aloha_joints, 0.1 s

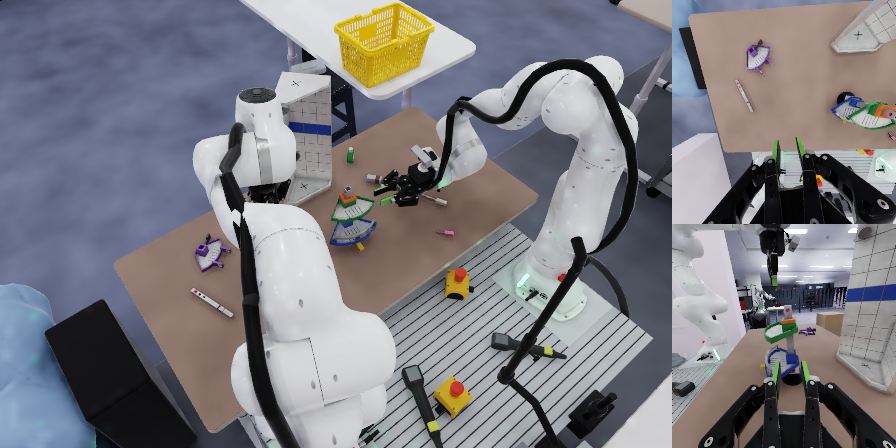R joints 36 6 -26 -152 107 98 -156, 409 -99 116, 17 99 -1, 99 -17 2, 37. L joints -28 -24 6 -123 6 99 -28, 409 271 297, 3 4 -100, 13 -99 -4, 32. Camera -274 578 1171, 50 -38 -78, -60 -80 0
[-0.492, -0.412, 0.104, -2.138, 0.100, 1.730, -0.489, 0.36, 0.621, 0.103, -0.451, -2.652, 1.873, 1.705, -2.722, 0.42]

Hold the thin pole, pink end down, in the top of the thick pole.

[-0.470, -0.450, 0.117, -2.222, 0.127, 1.790, -0.486, 0.37, 0.621, 0.103, -0.451, -2.652, 1.873, 1.705, -2.722, 0.43]
